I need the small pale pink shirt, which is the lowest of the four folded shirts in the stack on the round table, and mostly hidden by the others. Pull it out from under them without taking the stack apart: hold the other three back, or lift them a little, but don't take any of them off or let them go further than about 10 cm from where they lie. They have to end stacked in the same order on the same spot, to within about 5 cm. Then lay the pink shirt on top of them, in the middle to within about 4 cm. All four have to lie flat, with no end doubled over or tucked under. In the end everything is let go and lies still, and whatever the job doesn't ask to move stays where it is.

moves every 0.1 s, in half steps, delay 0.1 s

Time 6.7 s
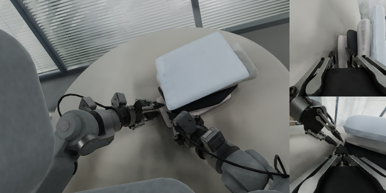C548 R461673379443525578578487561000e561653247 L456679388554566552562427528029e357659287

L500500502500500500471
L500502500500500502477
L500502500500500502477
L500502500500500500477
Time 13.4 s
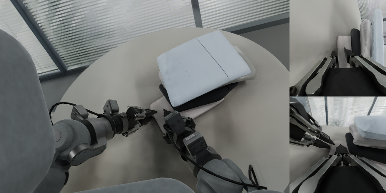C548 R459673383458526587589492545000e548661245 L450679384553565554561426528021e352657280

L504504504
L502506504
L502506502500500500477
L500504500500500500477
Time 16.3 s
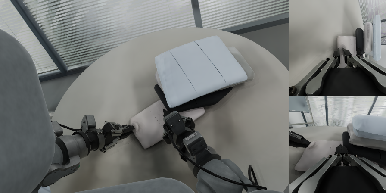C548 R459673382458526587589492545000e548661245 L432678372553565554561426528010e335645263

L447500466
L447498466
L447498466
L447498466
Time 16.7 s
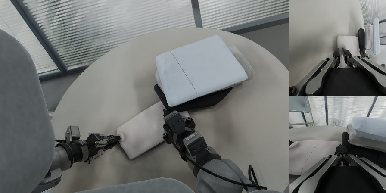C548 R459673383458526587589492545000e548661245 L421678365553565554561426528010e327632252

L447498464e466422449
L447498466e470414453
L447498466
L447498466
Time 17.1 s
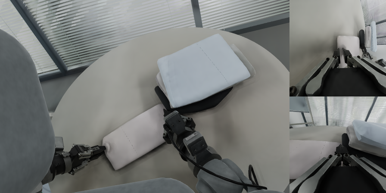C548 R459673383458526587589492545000e548661245 L411678359553565554561426528010e321618244

L447494464
L449488462
L468488479
L488454497
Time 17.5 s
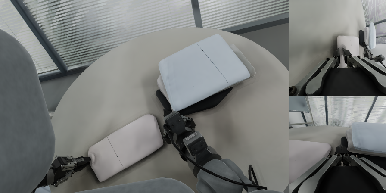C548 R459673383458526587589492545000e548661245 L402677352553565554561426529010e320608233

L502420500
L508422505
L507444507
L506472504e494488506
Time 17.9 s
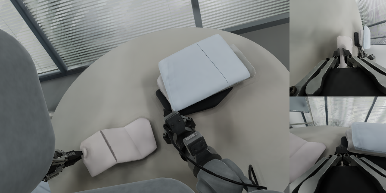C548 R459673383458526587589492545000e548661245 L401666351553566554561427530010e322609229

L504486504e496488506
L504496502
L504496502
L504494500
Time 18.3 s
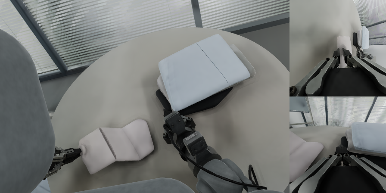C548 R459673383458526587589492545000e548661245 L401663352553566554562427529010e322608229

L504496500
L502496500
hold
hold
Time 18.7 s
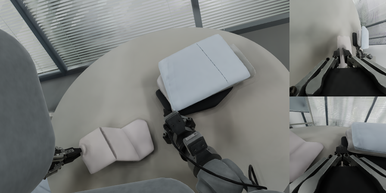C548 R459673383458526587589492545000e548661244 L402663352553565554561426529010e321608230

hold
R503498490 L507488507504500498491
R506498478 L515476513506502496491
R509496465 L524458522511502493491
R511494457 L532444527513502491491
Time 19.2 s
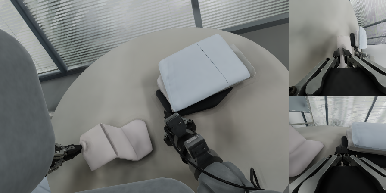C548 R460673379458526587589492545000e550658241 L404658354555561557559423525010e321607231

R511494457 L532446527513502491491
R518492449500496500500 L532446527511502493491
R525488442500494500500 L532448529511502493491
R533486438498492500500 L536444531511502493491
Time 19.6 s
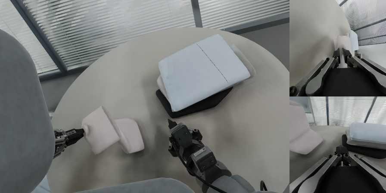C548 R464671369456525586588492547000e557650234 L411647360559553561555418517010e318604238

R535484441498490500500 L534448531509502493491
R539484443500488500500 L535448533510504495491
R539484443500488500500 L531450535508502495491
R538488447498488498500 L531452535506502496491
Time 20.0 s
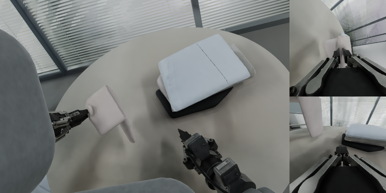C548 R471668357450525583584492554000e568633227 L419636367563546563550414512010e315594250

R534486449498490500500 L531452535508502497491
R532488456500492500500e522422472 L531452535508502497491
R527492458498492500500e514430473 L531454537506502496491
R525494466498492498500 L537454539506502496491
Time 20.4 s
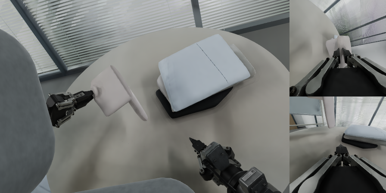C548 R478665348444525579580493559000e575617222 L426627373566540564547412507010e314578264

R521494470500492498500 L539460539506500496491
R516494477 L545468538504502498491
R514498481 L549470536504502498491e509512569
R507496487498498500500 L553474536
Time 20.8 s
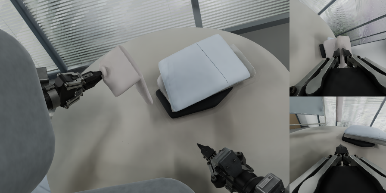C548 R481664343442525577578491562000e576608219 L434620380567537564546411504010e317569277

R505498490 L559480535500500496491
R500498496 L564486533e518546580
L562490533498500496491
L562494533
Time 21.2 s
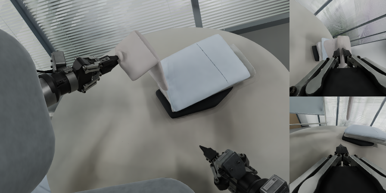C548 R482663342441526577578492562000e576606218 L448617387568536564544410504009e321577294

L562496533498500498491
L562496531e538532573
L562496533496500498491e541532569
L562496533
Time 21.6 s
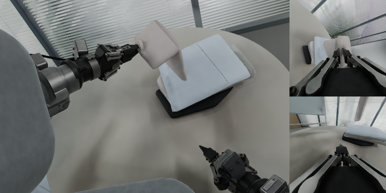C548 R482663342441526577578492562000e576606218 L461618393569537562543410506009e328582309

L559496535498500498491
L560498533e549530560
L559498535498498498491e552540556
L562494533496498496491
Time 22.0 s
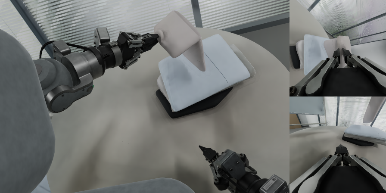C548 R482663342441526577578492562000e576606218 L474618398569538562542410507009e338586322

L561494535
L559496535498500498491e558534547
L559498535496500498491e559546543
L561498535
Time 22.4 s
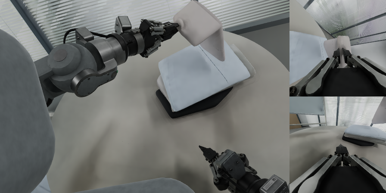C548 R482663342441526577578492562000e576606218 L485618403570538561542410509009e349591331

L561494535498500498491
L559496535498498500491e566528533
L559496535496498500491e568534532
L562506531494500496491
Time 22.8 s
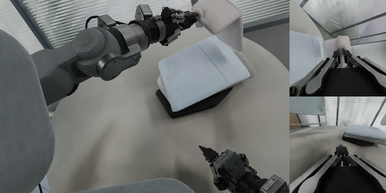C548 R482663342441526577578492562000e576606218 L500618410570539559541410511009e362597339

L555514535
L528540522494498498491
L505558508492500499491e510542497
L474564498492500503491e483536487
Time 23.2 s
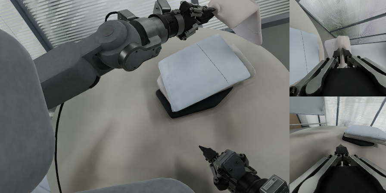C548 R482663342441526577578492562000e576606218 L507623413571540558539409514009e370601341

L455548490492498505491
L441530483495498508491
L442522473495500512491
L438522473495500514491
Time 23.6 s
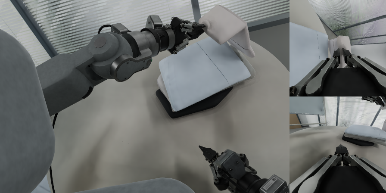C548 R482663342441526577578492562000e576606218 L498631411569546556543412519009e363604338

L440514475497502512491
L440520477497500512491
L440526477495500514491
L444532477495500514491
